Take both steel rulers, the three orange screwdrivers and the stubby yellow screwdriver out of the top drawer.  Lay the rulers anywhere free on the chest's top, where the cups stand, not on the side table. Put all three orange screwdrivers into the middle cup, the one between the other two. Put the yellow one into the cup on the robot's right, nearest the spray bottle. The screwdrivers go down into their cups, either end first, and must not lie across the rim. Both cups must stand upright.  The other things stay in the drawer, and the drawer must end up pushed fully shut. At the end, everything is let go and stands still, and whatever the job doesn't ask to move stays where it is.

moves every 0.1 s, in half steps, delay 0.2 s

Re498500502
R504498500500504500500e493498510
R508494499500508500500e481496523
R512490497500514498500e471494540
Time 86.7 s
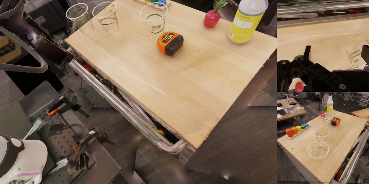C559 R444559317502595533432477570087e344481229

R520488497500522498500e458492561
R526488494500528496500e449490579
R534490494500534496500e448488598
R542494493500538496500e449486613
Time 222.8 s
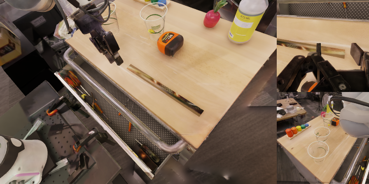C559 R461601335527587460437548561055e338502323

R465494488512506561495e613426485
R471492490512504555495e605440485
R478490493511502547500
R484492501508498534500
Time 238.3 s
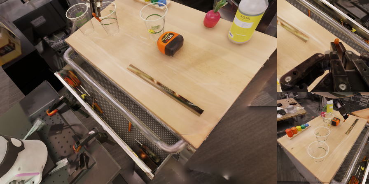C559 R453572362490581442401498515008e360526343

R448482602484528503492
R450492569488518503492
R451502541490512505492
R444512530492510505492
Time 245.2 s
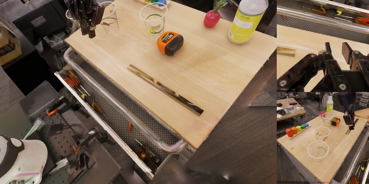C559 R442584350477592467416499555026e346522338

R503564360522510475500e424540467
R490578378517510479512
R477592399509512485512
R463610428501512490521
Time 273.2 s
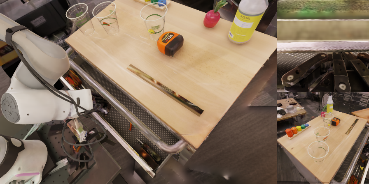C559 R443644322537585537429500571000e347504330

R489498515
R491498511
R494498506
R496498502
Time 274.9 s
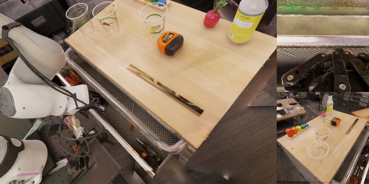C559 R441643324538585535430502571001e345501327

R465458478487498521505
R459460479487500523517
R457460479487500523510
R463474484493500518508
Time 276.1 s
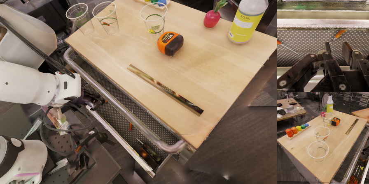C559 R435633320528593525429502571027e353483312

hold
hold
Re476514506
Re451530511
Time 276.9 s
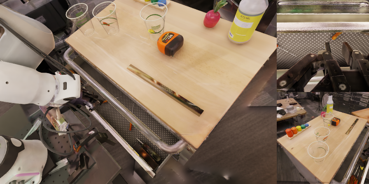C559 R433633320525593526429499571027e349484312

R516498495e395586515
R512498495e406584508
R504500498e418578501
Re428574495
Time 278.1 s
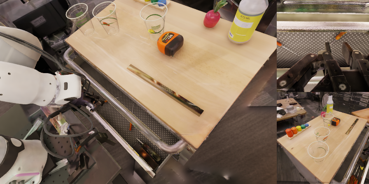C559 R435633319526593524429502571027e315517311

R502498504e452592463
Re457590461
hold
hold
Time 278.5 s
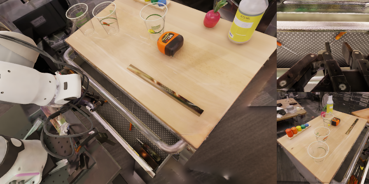C559 R435633319527593524429502571027e308529306

hold
R494504500
R492504501
R492504501
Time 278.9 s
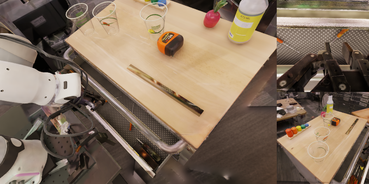C559 R436632320528593524429503570027e304537303

R492504501
R494504498
R494504498
R494504498
R496502498
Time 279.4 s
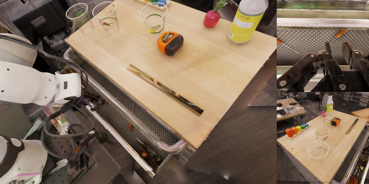C559 R435632320527593525429502570027e304537303

hold
hold
hold
R504498502
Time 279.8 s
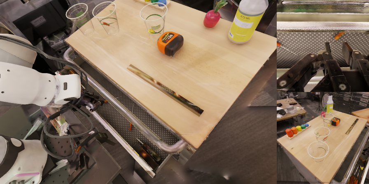C559 R434633319526593525429501571027e304536303

R504498502
R504498502
R504498502
R504498502
R504498502
R504500502
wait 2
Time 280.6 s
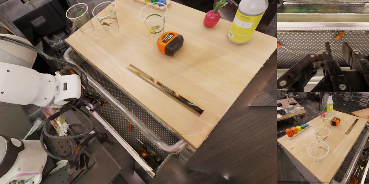C559 R435633319527593525430501571027e304536303

R500500504
R500500504
R500500504
hold
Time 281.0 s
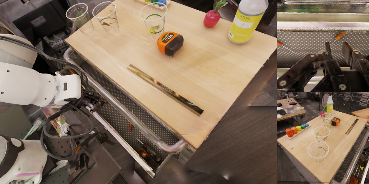C559 R435633319527593525429502571027e305536303

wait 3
R499514512504508498500
R500528524508516495500
R497528520506516498500
R493538516506522498500e509482509
R495538514506526496500e509482509
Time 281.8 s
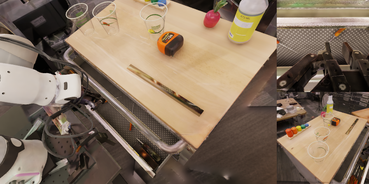C559 R435634322530592527431501573027e305534304

R495536510506526496500
R493536508504526498500
R494532506502522498500
R496530504502522498500
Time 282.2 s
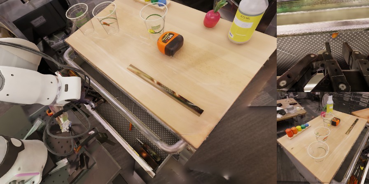C559 R436638325535590527438500579027e306532305

R498524500502516500500e507500512
R498522498500512500500e507502514
R500522496500508502500
R498524496498506502500
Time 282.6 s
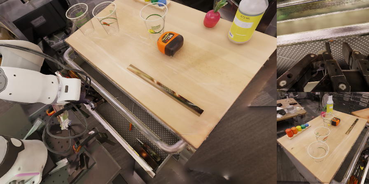C559 R436640326538589525444500583027e307532307

R498524496
R498520494
R498516494
R499512492
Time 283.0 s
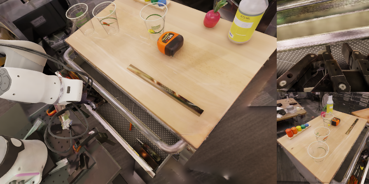C559 R436643327538589525446499584027e309531309

R499510492
R499508492
R499508492
R500508494
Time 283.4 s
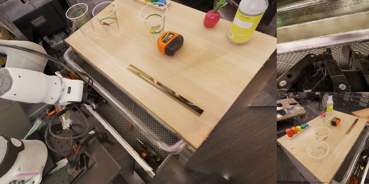C559 R436643327538589525446499584027e309531309

R502504496
R504502500
R506500502
R506500502
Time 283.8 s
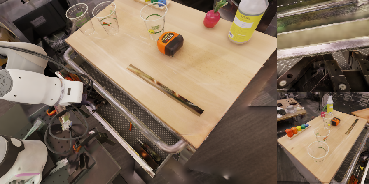C559 R435644326538590524446500584027e309532309

hold
hold
hold
hold
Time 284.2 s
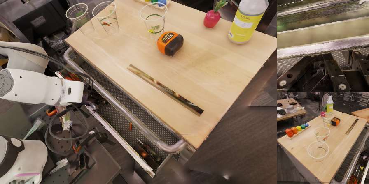C559 R436644326538589523447500585027e308533309

R496498500
R496498500
R496498500
R496498500
R496498500
R496498500
R496498500
R496498500
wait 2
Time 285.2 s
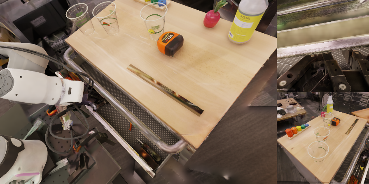C559 R436644326539589524447501585027e308534309

hold
R500498496500500500473
R500498496500500500473
R498500498500500500476
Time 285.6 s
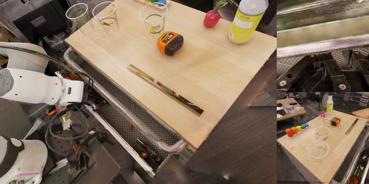C559 R436644326539589524447501585024e308534309

R498500498502500500486
R498500500502500500489
R498500500502500500489
R498500500502500502489
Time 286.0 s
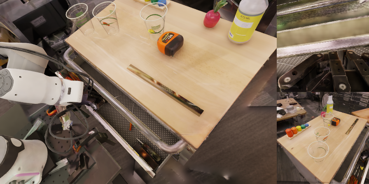C559 R436644326539589524447501585011e308534309

hold
hold
hold
hold
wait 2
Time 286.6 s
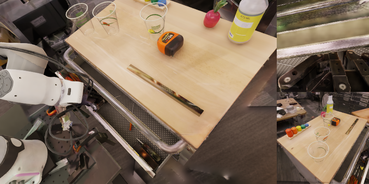C559 R436644326538589524447500585011e308534308

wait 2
R506500502500496498490
R514498503502492496490
R520496503502488494490
R528496500501484492490
R536496496503480490490
R542498493503476490490e507552522
R543500487501478490490e514550529
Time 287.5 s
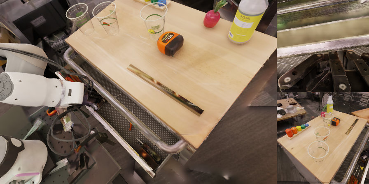C559 R436643327537588529442498582011e308535309

R541504481497480492490
R537506482496484494490
R533508482496486494490e529524542
R531508482498486494490e533516546
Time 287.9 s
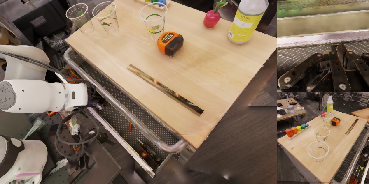C559 R440642325537587534435497576011e309539311

R529506482498486496490
R525506484498490496490
R523504488498492496490e528502536
R520502495498494496490e522502527
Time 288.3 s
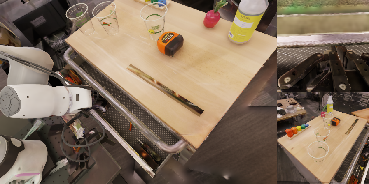C559 R442643323535586536431498572011e312540315

R516500499
R512502499
R510502499
R508504499
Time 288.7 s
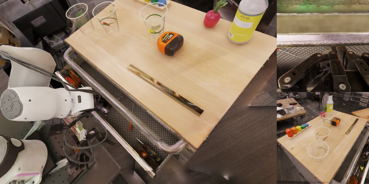C559 R443643322535586536430499571011e314540318

R508504501
R506504502
R504504504
hold
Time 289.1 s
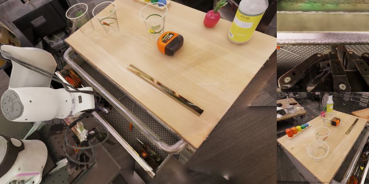C559 R444643322536586536429500570011e314540319

hold
hold
hold
hold
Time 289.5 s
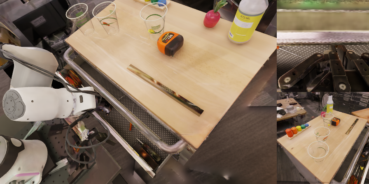C559 R444643323536586536429500570010e315540319

R500500498498500500514
R498500498498500500509
R498502498498500500517e511480509
R498502498500502500509e515474513
R498502500500502500508
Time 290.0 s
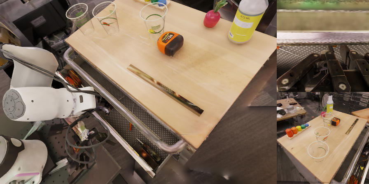C559 R444644323535586536429500570020e315540320

hold
hold
R496500498
R494500498
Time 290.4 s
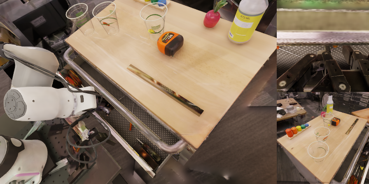C559 R445644323535586536429500570028e316540320

R494498498
R494500500
R496500500
hold
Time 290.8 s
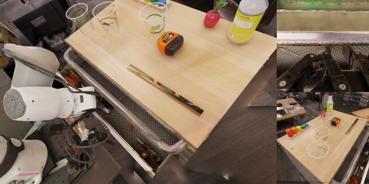C559 R445644322536586536429500570028e317539321

hold
hold
R494500494496502504500
R487500491492504507500
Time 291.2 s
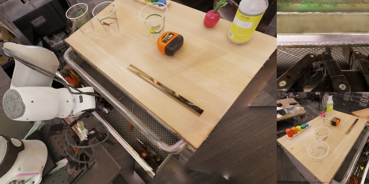C559 R444644323536586536429500571028e317536321

R483500491491508509500
R479500491491512511500e510456499
R478500493493512512500e512452501
R476502496493514512500
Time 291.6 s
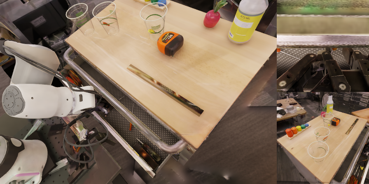C559 R443644321534589532430501571028e318534322

R480502495497512510500
R486502497499510508500
R492502499500508506500e506486502
R496502498500508504472
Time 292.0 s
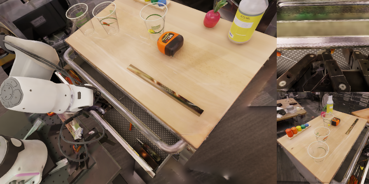C559 R440644320531591527432501573028e319528322

R498502498500508502472
R498502498500506502475
R496504500500504502485
R498504500500502502490
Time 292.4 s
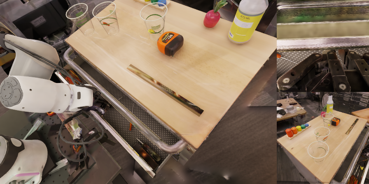C559 R440644320530591527433500574013e320527322

R498502500500502500490
R498502500498500500490
hold
hold
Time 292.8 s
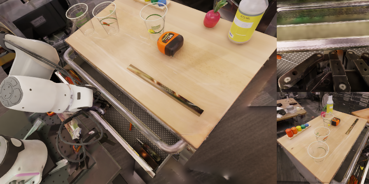C559 R440644320530592527434500576010e320526322

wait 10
R504492494502492498490
R507480488504484494490
R520466473507476492490
R533452458511468489490e516526523
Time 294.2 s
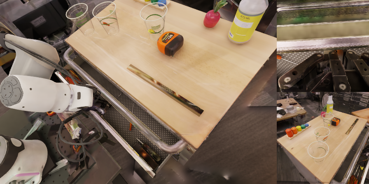C559 R440644320530592526434500575010e321527322

R543446451513464489490e531538538
R549446451513462489490
R545454459509458491490
R540462465504454494490
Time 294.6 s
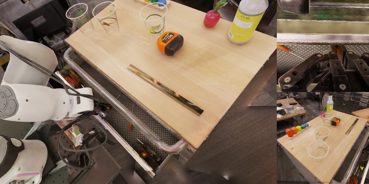C559 R442640315528591532426499567010e323528324

R536466468500450496490e572572563
R532468470498450496490e582566563
R530468470494446496490
R530470472492442497490
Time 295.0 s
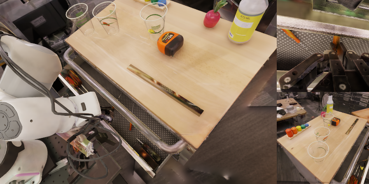C559 R446635310521590539414498552010e331535333

R528470474488440497490e589546548
R532466468486442495490e587534541
R530462466484440495490
R526460468486438495490
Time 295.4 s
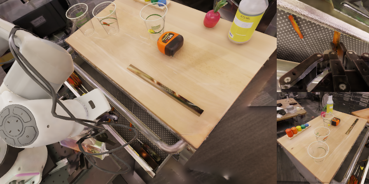C559 R447633306508592538404497528010e343540340

R516462469482432495490e547514517
R508466473478428495490e529508510
R503462482472426494490
R503456486467426490490
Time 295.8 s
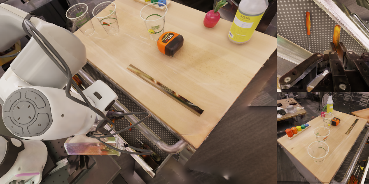C559 R450628301498596528400499496010e351540343

R499442488457432485490e407508464
R495430490449438479490e368512442
R494398502446456473490
R491370513446470471490
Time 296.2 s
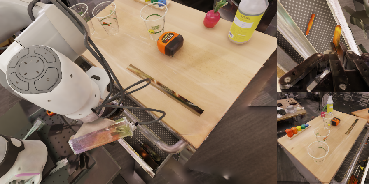C559 R450622297495599511405498469010e348540342

R492356531448490471490e364518415
R497352546448502471490e395516425
R498376588457518479490
R498400622467530488490
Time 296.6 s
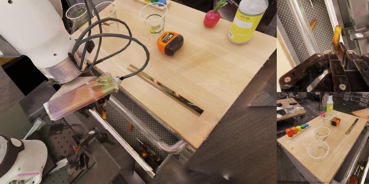C559 R449605299506598482410497456010e329540332

R497422642474540494490e529464518
R494434649476546500490e554448537
R492440655478548503490
R486442661480548507490
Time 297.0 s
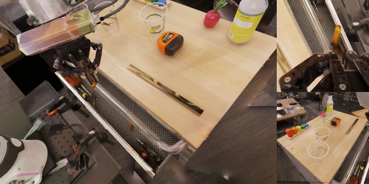C559 R449589316513592463405500468010e324538328

R487440665482550507490e610430557
R485438665480550507490e624434558
R483438665481548509490
R478442664481548509490
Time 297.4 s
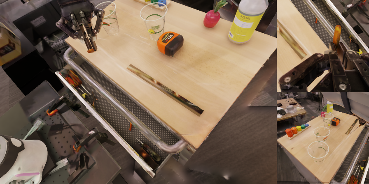C559 R449580338506587451401501489010e334532334

R478444656481544509490
R477446646479542509490
R475450640479536509490
R472454628479534509490
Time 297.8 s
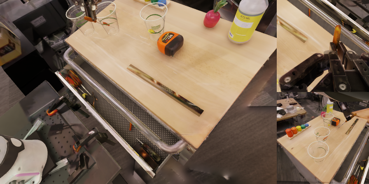C559 R449572360494583445401501512010e352526341

R471458614481530509490
R471462608485528511490
R473470578491518513490
R473478548495510512490
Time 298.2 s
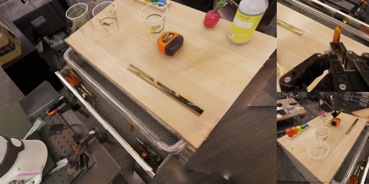C559 R449566377485578439404504528010e373523344

R469486524497504512490
R461494517497502512490
R457502515497502512490
R459508513497502512490
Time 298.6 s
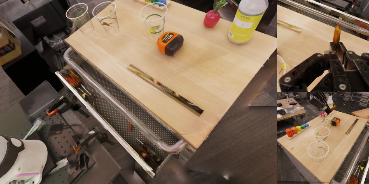C559 R451562383482576438406505533010e388522343

R468508508499502510490
R484504503499502508490
R494502498
hold
